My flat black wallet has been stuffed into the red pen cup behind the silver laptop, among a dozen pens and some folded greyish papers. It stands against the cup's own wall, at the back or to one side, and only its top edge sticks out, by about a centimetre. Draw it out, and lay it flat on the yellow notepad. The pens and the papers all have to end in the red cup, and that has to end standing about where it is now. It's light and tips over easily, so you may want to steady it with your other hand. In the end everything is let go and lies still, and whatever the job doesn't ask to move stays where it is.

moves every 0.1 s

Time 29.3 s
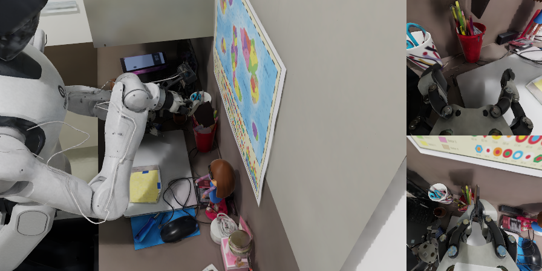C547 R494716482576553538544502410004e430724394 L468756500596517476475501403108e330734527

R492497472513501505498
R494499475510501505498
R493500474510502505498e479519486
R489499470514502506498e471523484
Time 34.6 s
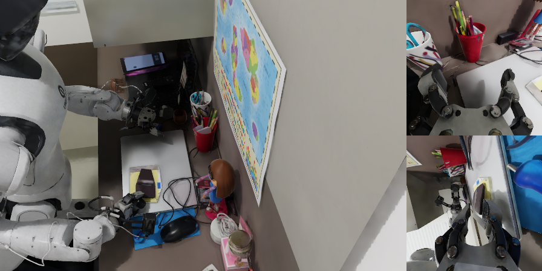C547 R448766427549531581484595474024e339735378 L468756500596517476475501403108e330734527

R491496486
R490495484
R491489485
R492483487
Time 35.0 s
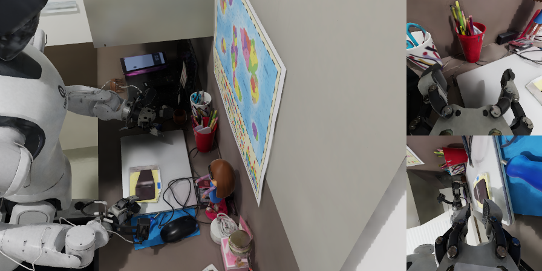C547 R445763421549531581484595474024e336733376 L468756500596517476475501403108e330734527

R493475488500500500536
R493470489500500500536
R494466490499500499524
R494465491499500499506
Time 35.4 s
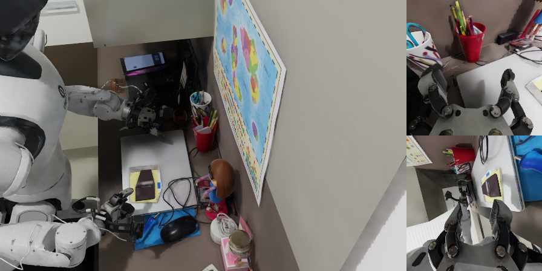C547 R442750417549531581483595474059e334731374 L468756500596517476475501403108e330734527

R496478495
R498493498e498497493
Re499498493
hold
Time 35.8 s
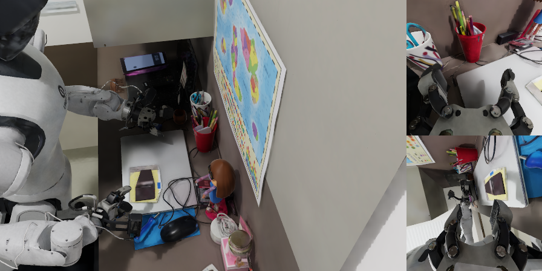C547 R442747416550531581483595473060e333729372 L468756500596517476475501403108e330734527

R499498501
R499498501
hold
hold
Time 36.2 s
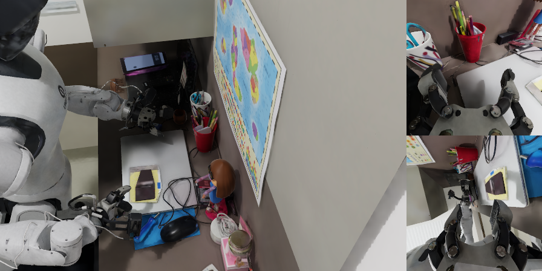C547 R441747416550531581483595473060e332729372 L468756500596517476475501403108e330734527

hold
hold
hold
hold
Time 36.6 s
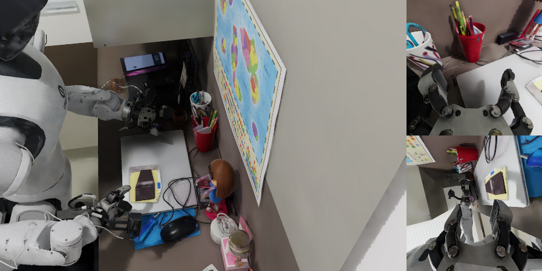C547 R441747416550531581484595473060e332729372 L468756500596517476475501403108e330734527

hold
hold
hold
hold
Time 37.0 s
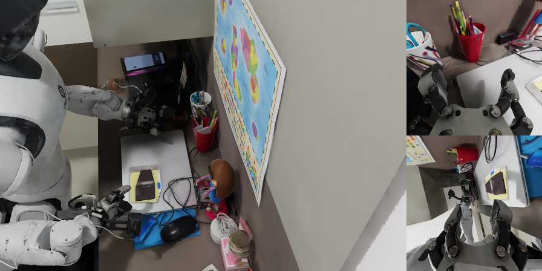C547 R441747416550531581484595473060e332729372 L468756500596517476475501403108e330734527

hold
hold
hold
hold
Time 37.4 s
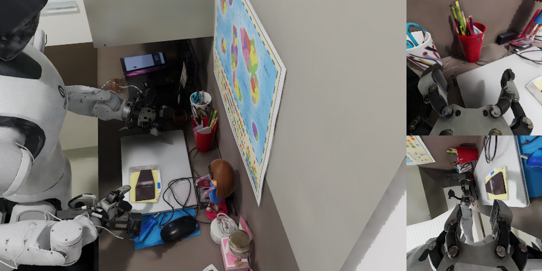C547 R441747416550531581484595473060e332729372 L468756500596517476475501403108e330734527

done
